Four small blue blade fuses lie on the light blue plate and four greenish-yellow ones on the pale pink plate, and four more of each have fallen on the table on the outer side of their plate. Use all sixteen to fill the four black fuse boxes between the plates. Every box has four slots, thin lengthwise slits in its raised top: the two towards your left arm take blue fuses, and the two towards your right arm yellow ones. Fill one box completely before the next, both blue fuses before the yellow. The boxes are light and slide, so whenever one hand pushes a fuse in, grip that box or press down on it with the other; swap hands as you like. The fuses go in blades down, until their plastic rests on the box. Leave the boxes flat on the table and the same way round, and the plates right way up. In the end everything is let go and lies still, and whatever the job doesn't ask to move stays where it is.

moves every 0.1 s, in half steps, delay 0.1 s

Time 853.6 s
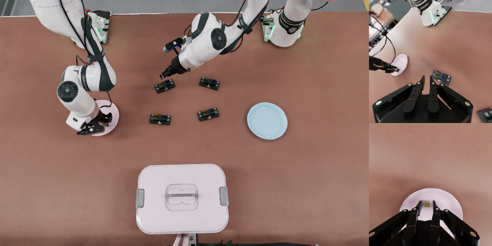C570 R400759343499600501403499477036e394610424 L472726390439579512562537569018e592609430

R503506493495502497500
R503506495
R503506495497502497500
R503506495497502497500
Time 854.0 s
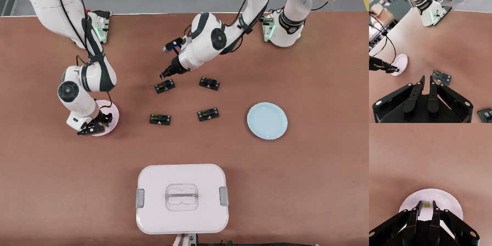C570 R400759342498600501403499477036e395610424 L472726390439579512562537569018e592609430

R503506495497504497500
R503506495497504495500
R503504493497504495500
R503504493497502495500
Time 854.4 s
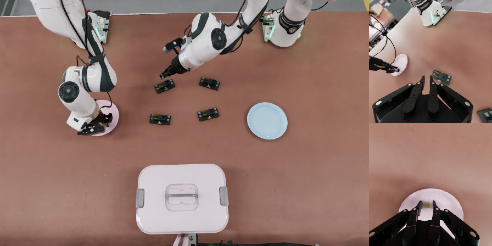C570 R400760343498600501403499477036e395610424 L472726390439579512562537569018e592609430

R505502493497502495500
R505502495495502495500
R505502495495502497500
R505502495
